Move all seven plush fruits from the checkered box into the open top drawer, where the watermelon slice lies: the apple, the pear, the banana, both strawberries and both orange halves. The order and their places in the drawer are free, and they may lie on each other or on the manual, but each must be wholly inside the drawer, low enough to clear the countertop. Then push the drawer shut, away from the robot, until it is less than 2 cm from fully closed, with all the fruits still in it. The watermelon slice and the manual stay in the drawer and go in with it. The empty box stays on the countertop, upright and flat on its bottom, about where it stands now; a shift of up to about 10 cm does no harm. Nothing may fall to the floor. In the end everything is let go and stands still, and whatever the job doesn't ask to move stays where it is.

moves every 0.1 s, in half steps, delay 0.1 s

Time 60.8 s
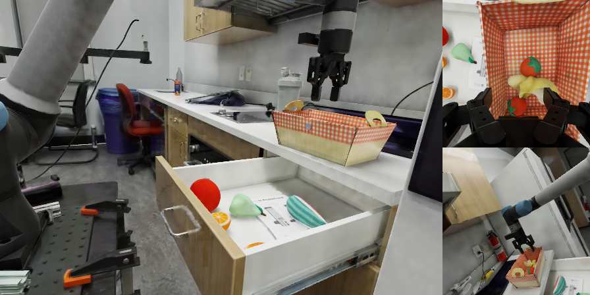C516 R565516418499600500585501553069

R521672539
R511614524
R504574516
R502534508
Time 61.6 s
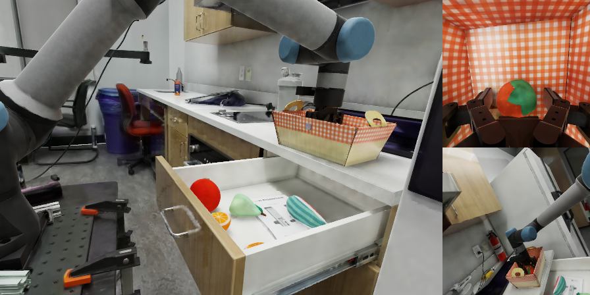C516 R569545424498600499585502553069

R500482496
R501482497
R502486499
R502490499
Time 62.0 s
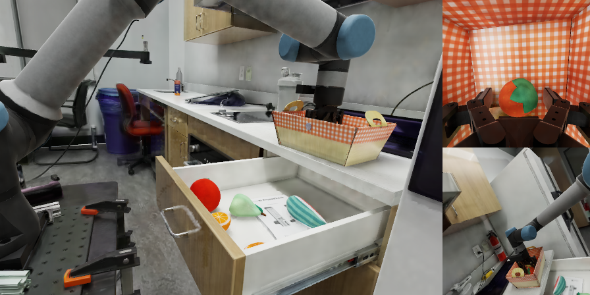C516 R569543424498600499585502553069

R502494499
hold
hold
hold
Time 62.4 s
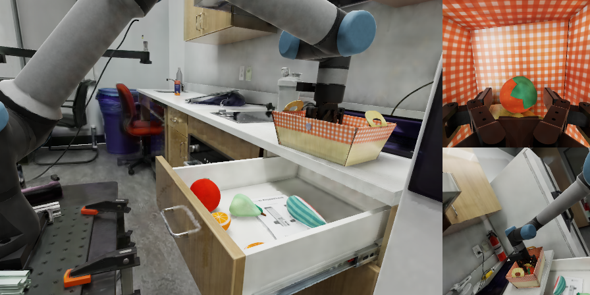C516 R569542424498600499585502553069

R501504502
R501504502
R501504502
R500504500
R500504500
R500504500
R500504500
R500504500
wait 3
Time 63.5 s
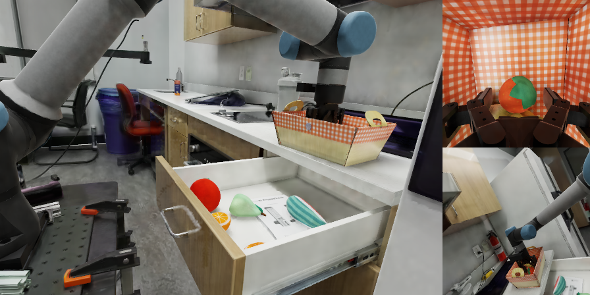C516 R569542424499600499585502553069

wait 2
R498500501500500500460
R498500501500500500460
R498500501500500500460
hold
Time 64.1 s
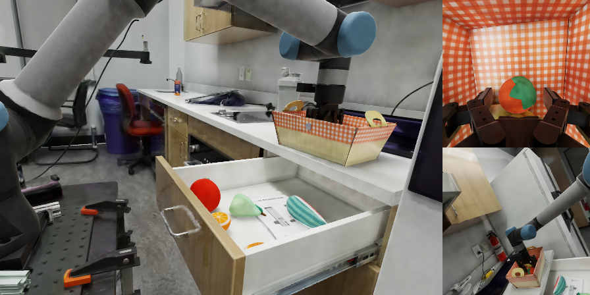C516 R569542424498600499585502553061

R500500500500500500460
R500500500500500500460
R500500500500500500467
R500500500500500500467
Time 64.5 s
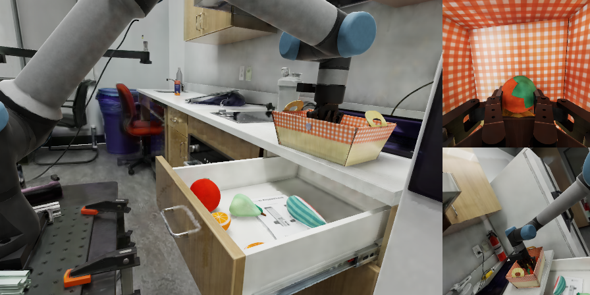C516 R569542424498600499585502553033

R500500500500500500467
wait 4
R500472500
R500446500
R496404497
R494366494
R475346479
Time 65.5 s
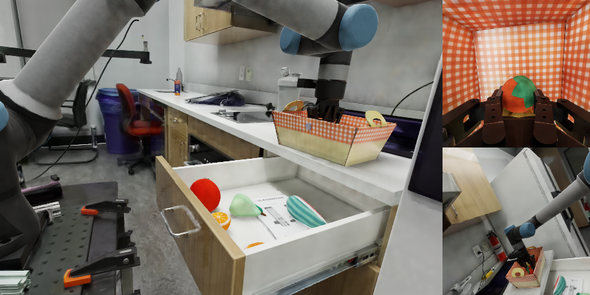C516 R569538424498600499585502553033

R459336463
R434346440
R414360424501502497490
R426398435
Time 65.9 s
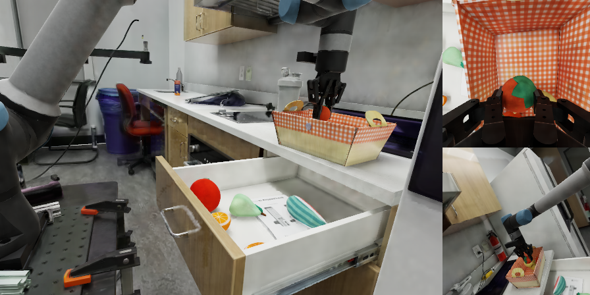C516 R564520420498600499585502553033

R418408428
R411414423
R399410414500502500490
R390404405
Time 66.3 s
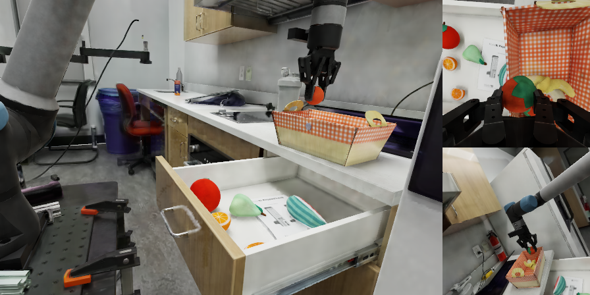C516 R555508412499600500585501553033

R382402400500504500490
R410424421
R407424421
R434446445
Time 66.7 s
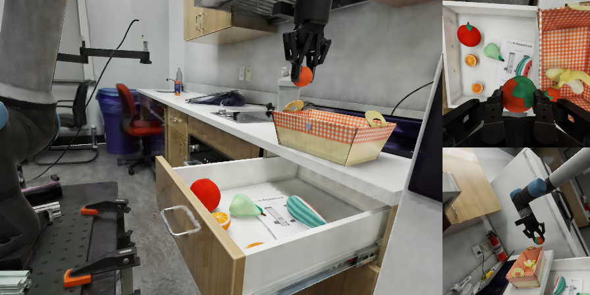C516 R542497401499600500586501552033

R454462461
R473476476
R486486487
R493492492
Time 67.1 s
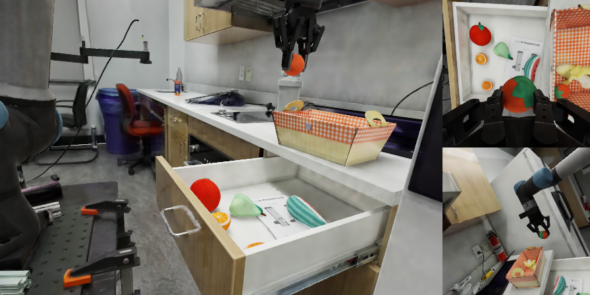C516 R536492396499600500586501551033

R497496495
hold
hold
hold
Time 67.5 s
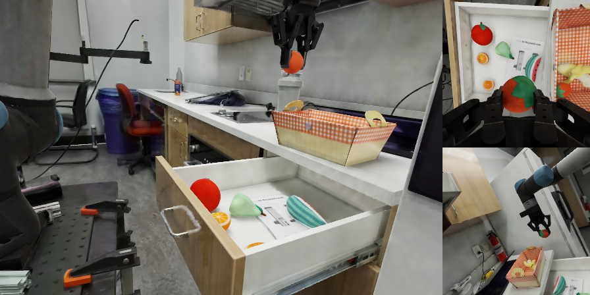C516 R535491395499600500586501551033

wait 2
R505512502
R513540500
R523584497
R531638495
R535692488
R529738482502502499490
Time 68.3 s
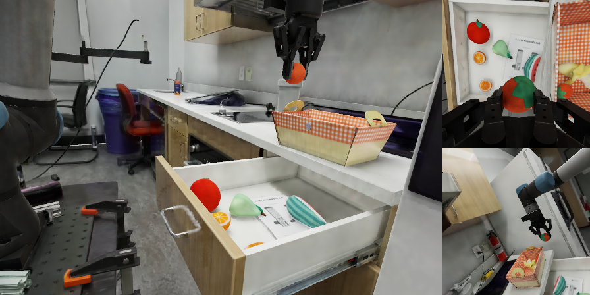C516 R537500394499600500586501551033

R514772476
R505718479
R487728475
R466734471
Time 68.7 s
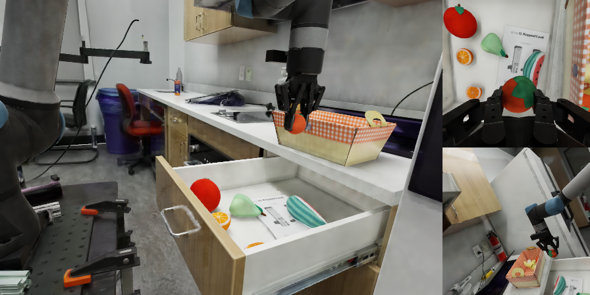C516 R540528392500600500586500551033

R446748468
R449696473
R435690472
R424674473500502500490
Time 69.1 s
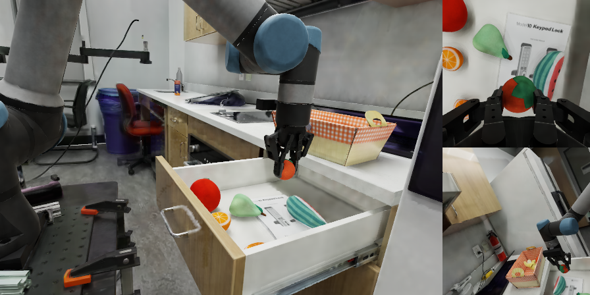C516 R536555389500600500586500550033

R418664474
R419642476
R433608481
R454572486
